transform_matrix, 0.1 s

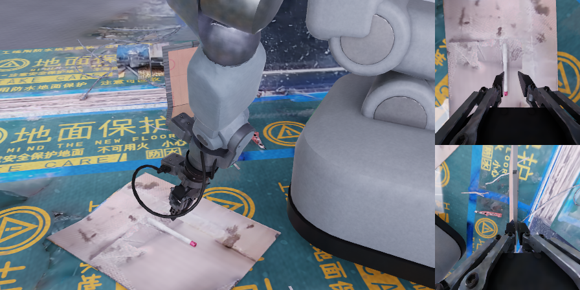R 424 -234 278, 1 1 -100, 80 -60 0, 7. L 251 316 57, 39 -6 -92, -18 -98 -1, 29. Camera -155 941 674, 38 -77 -51, -90 -44 0
right matrix: 0.600 0.800 0.011 0.424 0.800 -0.600 0.009 -0.234 0.014 0.004 -1.000 0.278; gripper: 0.007
left matrix: 0.901 -0.185 0.392 0.251 -0.174 -0.983 -0.064 0.316 0.397 -0.010 -0.918 0.057; gripper: 0.029

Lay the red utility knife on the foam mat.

right matrix: 0.599 0.801 0.011 0.424 0.801 -0.599 0.010 -0.234 0.015 0.003 -1.000 0.278; gripper: 0.000
left matrix: 0.890 -0.228 0.395 0.254 -0.207 -0.974 -0.095 0.280 0.406 0.003 -0.914 0.079; gripper: 0.030
